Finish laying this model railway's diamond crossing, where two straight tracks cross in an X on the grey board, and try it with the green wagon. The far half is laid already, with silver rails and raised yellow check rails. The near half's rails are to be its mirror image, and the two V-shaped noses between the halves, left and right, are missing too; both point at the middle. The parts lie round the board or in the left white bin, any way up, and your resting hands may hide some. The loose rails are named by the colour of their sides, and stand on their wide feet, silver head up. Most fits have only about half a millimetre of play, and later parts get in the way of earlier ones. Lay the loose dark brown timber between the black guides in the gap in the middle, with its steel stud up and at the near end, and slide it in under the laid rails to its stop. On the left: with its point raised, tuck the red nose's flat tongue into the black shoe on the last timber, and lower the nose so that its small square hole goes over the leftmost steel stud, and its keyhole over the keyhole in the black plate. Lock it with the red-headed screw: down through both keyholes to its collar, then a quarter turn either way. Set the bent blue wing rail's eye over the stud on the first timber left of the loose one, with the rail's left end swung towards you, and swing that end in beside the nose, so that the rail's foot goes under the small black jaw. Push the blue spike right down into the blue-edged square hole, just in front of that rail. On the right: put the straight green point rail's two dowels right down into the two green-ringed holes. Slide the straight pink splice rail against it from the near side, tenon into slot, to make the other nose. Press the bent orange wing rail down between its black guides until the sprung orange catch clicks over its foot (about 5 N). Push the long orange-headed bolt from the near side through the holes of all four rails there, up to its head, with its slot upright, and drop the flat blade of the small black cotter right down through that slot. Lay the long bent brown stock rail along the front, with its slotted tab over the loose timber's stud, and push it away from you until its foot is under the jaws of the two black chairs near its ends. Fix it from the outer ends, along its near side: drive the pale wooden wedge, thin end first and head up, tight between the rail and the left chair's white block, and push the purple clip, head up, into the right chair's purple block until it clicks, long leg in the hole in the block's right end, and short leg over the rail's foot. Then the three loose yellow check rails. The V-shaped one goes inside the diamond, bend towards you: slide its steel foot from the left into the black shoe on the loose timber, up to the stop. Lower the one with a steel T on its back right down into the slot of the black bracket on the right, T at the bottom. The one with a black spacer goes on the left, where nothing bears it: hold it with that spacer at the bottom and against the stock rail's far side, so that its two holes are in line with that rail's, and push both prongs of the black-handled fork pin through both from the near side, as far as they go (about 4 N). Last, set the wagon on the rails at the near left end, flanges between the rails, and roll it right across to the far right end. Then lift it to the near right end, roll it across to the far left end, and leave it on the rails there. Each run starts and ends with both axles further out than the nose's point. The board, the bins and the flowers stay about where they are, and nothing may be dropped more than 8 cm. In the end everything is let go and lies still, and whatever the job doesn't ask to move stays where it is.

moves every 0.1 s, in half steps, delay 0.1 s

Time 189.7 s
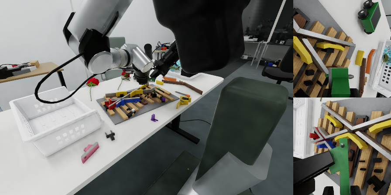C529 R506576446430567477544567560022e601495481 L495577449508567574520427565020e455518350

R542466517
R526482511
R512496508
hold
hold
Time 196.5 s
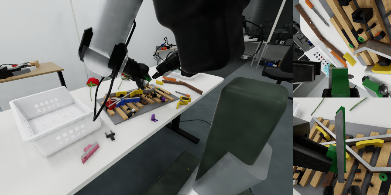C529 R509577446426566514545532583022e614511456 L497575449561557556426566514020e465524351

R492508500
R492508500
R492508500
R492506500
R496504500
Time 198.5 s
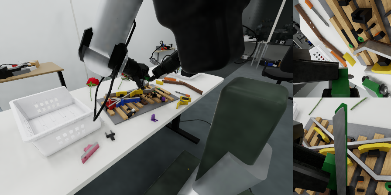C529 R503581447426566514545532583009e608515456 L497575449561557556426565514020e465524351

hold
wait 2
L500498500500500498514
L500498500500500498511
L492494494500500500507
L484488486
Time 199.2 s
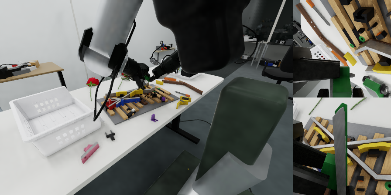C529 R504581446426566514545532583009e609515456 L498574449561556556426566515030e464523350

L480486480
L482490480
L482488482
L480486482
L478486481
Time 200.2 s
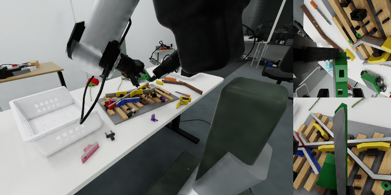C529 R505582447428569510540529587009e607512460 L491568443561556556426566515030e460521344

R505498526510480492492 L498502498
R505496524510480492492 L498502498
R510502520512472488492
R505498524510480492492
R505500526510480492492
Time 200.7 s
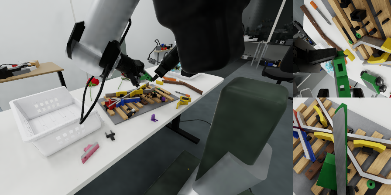C529 R508583452434575501522519596009e602503474 L491568443561556556426566515030e460521344

R511504526512472488492
R507500526510480492492
R505498528510480492492
R511504524510474488492
R505500526510480492492
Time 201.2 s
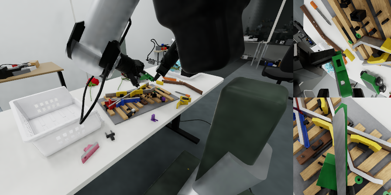C529 R511584456443582493503510599009e596495483 L491568443561556556426566515030e460521344

R503498528510480492492
R511502526510474488492
R505500526510480492492e480478514
R501500526510480492492e480480512
R511504526510474488492
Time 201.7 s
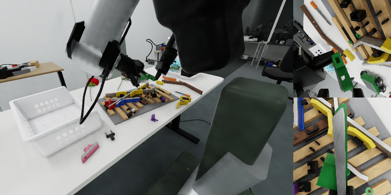C529 R514585461453588489484503599009e589487489 L491568443561556556426566515030e460521344

R505500524510480492492
R501500526510480492492
R509506526512474488492
R501502522508482494492
R498502518508480492492
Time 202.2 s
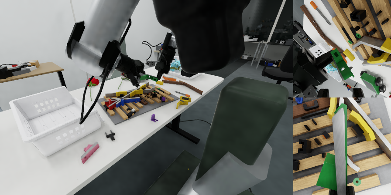C529 R518586466465593488464498593009e581481492 L491568443561556556426566515030e460521344

R507508522512470488492
R500504518508480492492
R500506518508482492492
R506510520512470488492e480506498
R507512522514466484492e478512497
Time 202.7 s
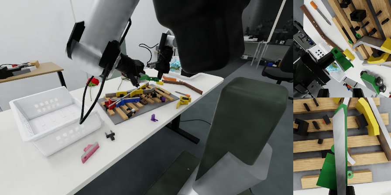C529 R520588471477597489444496583009e575478493 L491568443561556556426566515030e460521344

R504516520512470484492
R500510510506482492492
R498510510506482494492
R504514514510476490492e486520494
R500512510508482490492e492522492
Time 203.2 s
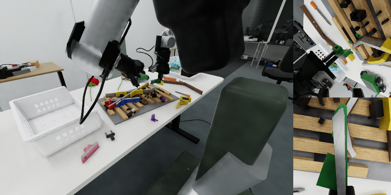C529 R523591476490599494426497567009e569480492 L491568443561556556426566515030e460521344

R500514504504484492492
R502516506506480492492
R502516508508482492492
R498510504506486494492
R496510502502494498492
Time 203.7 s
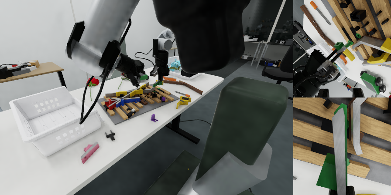C529 R524595478499600499416500554009e566484491 L491568443561556556426566515030e460521344

R494512502e506520494
R496514500e508522494
R500514498
R500512500
R496510500
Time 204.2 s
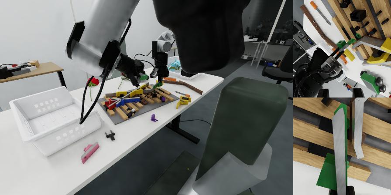C529 R523597478500600500415500553009e566487490 L491568443561556556426566515030e460521344

R496508500
R496508500
R498510500
R498510498
R498510498
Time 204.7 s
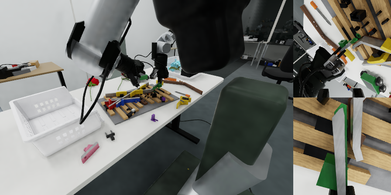C529 R523599479499600500415500553009e565488489 L491568443561556556426566515030e460521344

R498508498
R498508498
R498510500
R498510500
R498508498
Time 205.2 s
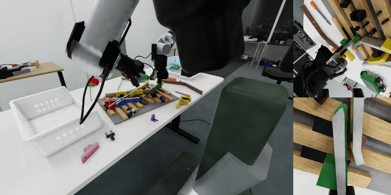C529 R523601479499600500415500553009e565489488 L491568443561556556426566515030e460521344

R498504498
hold
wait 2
R498504500
R498506498
R500508498
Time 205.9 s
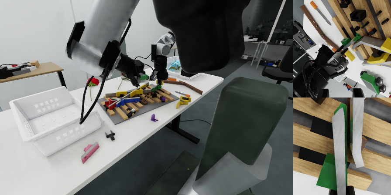C529 R522602479499600500415500553009e564490488 L491568443561556556426566515030e460521344

R500506500
R500506500
R498506500
R500506500
R500506500
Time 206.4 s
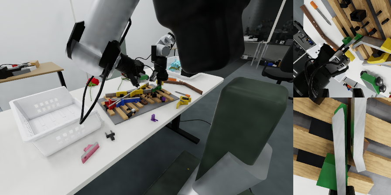C529 R522604479499600500415500553009e564491487 L491568443561556556426566515030e460521344

R500508500
R500508498
R500506498
hold
hold
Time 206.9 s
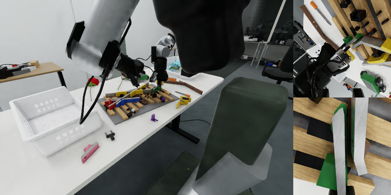C529 R522605479499600500415500553009e563492487 L491568443561556556426566515030e460521344

R500500500
hold
hold
hold
R500500500500500500514
R500500500500500500508
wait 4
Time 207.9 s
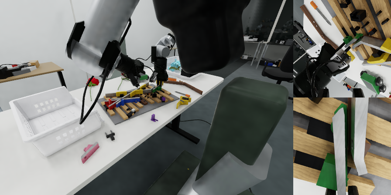C529 R522605479499600500415500553017e564492487 L491568443561556556426566515030e460521344

hold
R500472500
R500444500
R496458506
R496484508
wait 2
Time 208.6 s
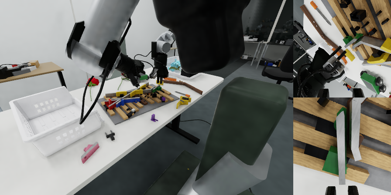C529 R522598479499600499415500553017e565487489 L491568443561556556426566515030e460521344

hold
L496494490500502504495
L492488480498504506495
L489488474498504506500
L489488478498502506500
L489492476498502506500
L487494474500504508500
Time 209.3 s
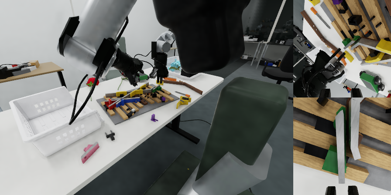C529 R522598479499600500415500553017e565487489 L489565438560560553424563515026e457519340

L487498472498504508500
L487498472498504506500
L487496472498502506500
L487496472498502506500
L489498472498504506500
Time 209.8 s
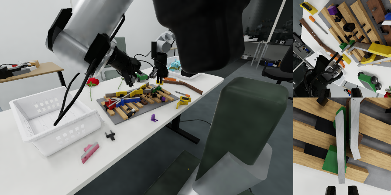C529 R522598479499600500415500553017e565487489 L485564432558564551421558517026e455516335

L489498476498504506500
L489498476500502506500
L487500474500502506500
L487502472498502506500
L487502472498502506500
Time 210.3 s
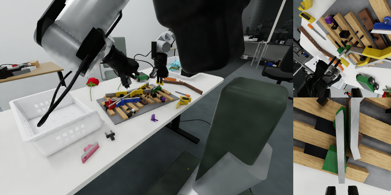C529 R522598479499600500415500553017e565487489 L482564425555567549418554518026e453513330

L489502472498504506500
L487502472498504506500
L487500472
L489502474500502504500
L489502476498502506500
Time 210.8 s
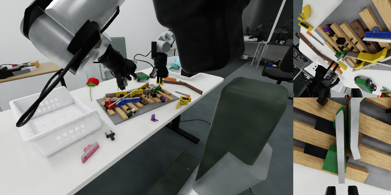C529 R522598479499600500415500553017e565487489 L479564418554570547416551520026e452509324

L489502476
L489504474500502504500
L489504472500502506500
L487504472498502506500
L487504472
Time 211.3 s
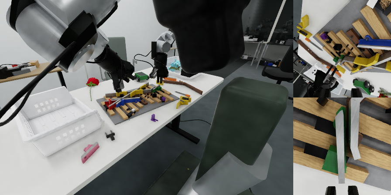C529 R522598479499600500415500553017e565487489 L476565412551573545414547521026e451506319

L487504474498502504500
L489504476500502504500
L489504476500502504500
L489504474498502504500
L489504474498502506500
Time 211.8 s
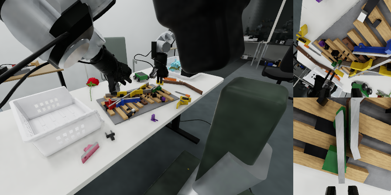C529 R522598479499600500415500553017e565487489 L473566405549576543413544522026e451503315

L489504474500502506500
L487506474500502504500
L487506474498502504500e508494484
L487506474
L491504476500502504500
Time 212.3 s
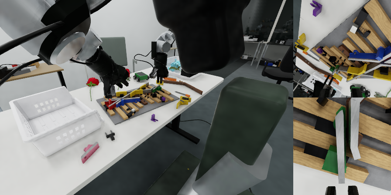C529 R522598479499600500415500553017e565487489 L470567398547578541412540524026e452499311

L491506476
L489506474498502504500
L487508472498502506500
L487506474500502506500
L489506474498502504500
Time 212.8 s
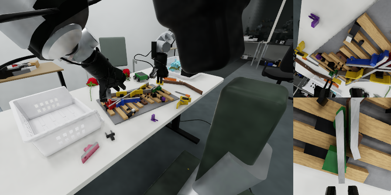C529 R522598479499600500415500553017e565487489 L467569392544580540410537525026e452496307

L489506474498502504500
L487508474
L489506476500502504500
L489508476
L489508474498502504500
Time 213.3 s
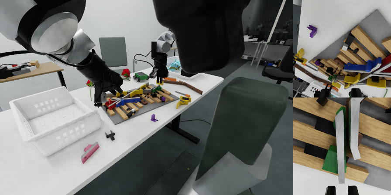C529 R522598479499600500415500553017e565487489 L465571386542582538410534527026e453493303

L487508472498500504500
L487508474498502506500
L489510474
L487508474500502504500
L487508474500502506500
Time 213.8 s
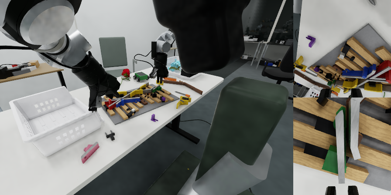C529 R522598479499600500415500553017e565487489 L462573379540584536409531528026e454490301

L489508476
L489508476498502504500
L487508474
L487510474498502504500
L487510474498502506500
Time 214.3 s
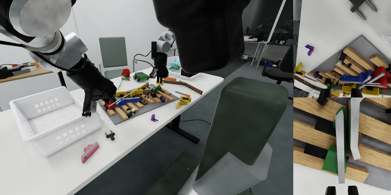C529 R522598479499600500415500553017e565487489 L459575373537586535409528530026e455487298

L489510474
L489510472498500504500
L487510474498500504500
L489508476500502506500
L489508476
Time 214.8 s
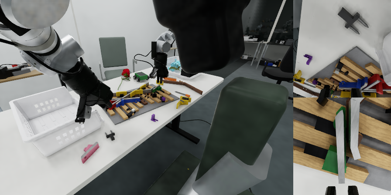C529 R522598479499600500415500553017e565487489 L456577367534588534408524531026e456485296

L489510474498502504500
L487512474498502506500
L487512476
L489512474498502504500
L489510476498502504500
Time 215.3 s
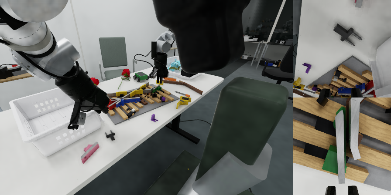C529 R522598479499600500415500553017e565487489 L453580360531589532408521533026e458483294

L489510474498502504500
L487510478500500504500
L489510478500502506500
L489512476
L491514474498502504500
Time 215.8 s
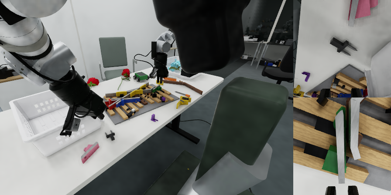C529 R522598479499600500415500553017e565487489 L450582354528591531408517535026e459482293

L489514476498500506500
L489512476498502506500
L491512476
L489514476500502504500
L492512480
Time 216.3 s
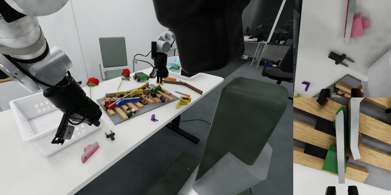C529 R522598479499600500415500553017e565487489 L447585348525592529408514536026e460482292

L492512480498500504500
L489514478498502506500
L491516476500502506500
L493518476500500504500
L491516478498502504500
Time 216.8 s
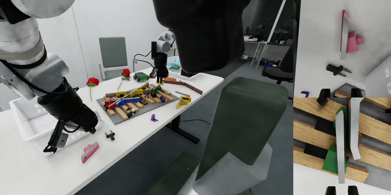C529 R522598479499600500415500553017e565487489 L444589342521594528408510538026e462483291

L490516480498502506500
L492516480500502506500
L494514480
L496514482498500504500
L494514486
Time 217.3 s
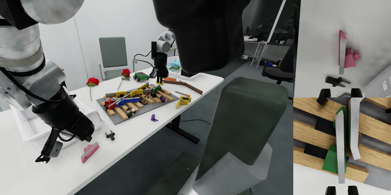C529 R522598479499600500415500553017e565487489 L442592336518595526408506540026e464484291

L498514488500502502500
L498514490500502504500
L498514492
L498512492
L498510494500500502500
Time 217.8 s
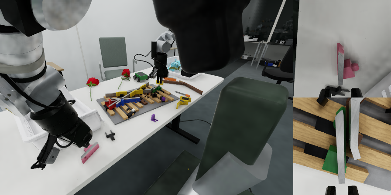C529 R522598479499600500415500553017e565487489 L440596333515596525409504541026e465486291

L498508496
L498508496500502502500
L498508496
L500508496
L500508496500500502500
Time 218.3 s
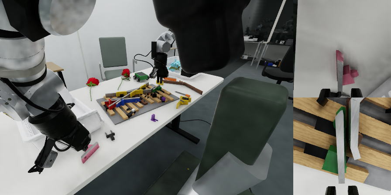C529 R522598479499600500415500553017e565487489 L439597331514596525409503542026e465487291

L500506498
L500506498
L498508496500502502500
L500508496
L500506496
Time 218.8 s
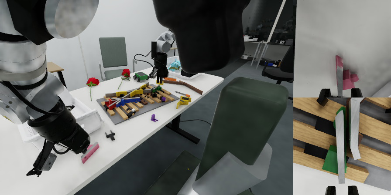C529 R522598479499600500415500553017e565487489 L439599330513596524409501542026e466488292

L498506498
L498506498500500502500
L500506498
L502506498
L502504500
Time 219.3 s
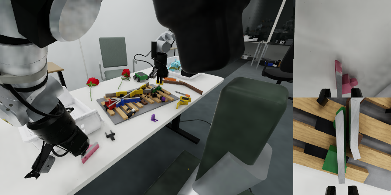C529 R522598479499600500415500553017e565487489 L438600329512596524410501543026e466489292

hold
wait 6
L502510502
L504522504
L506526506
L504526508
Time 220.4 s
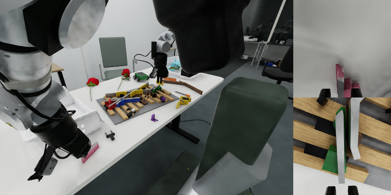C529 R522598479499600500415500553017e565487489 L439603329512596524409501543026e467492293

L502516504
L502514504
L502518504
L502516506
L500512504
